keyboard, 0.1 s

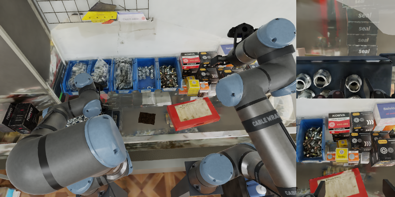R 319 554 523, -1 88 47, 100 0 2, 87. L -286 904 482, 0 100 0, 100 0 3, 32. Camera 964, -1 84 54, 100 1 0

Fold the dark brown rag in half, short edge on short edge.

L> a3 r13 s1 z12
